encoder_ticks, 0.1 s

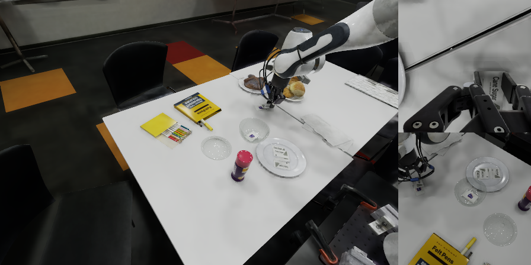R joints -26 52 5 -88 -7 141 -81, 649 -259 28, 1 0 -100, -88 47 -1, 32. Camera 249 528 618, 53 -45 -72, -59 -80 7
1748,2636,2109,1044,1968,3653,1128,32

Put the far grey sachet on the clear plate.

1763,2471,2106,814,1971,3710,1201,0
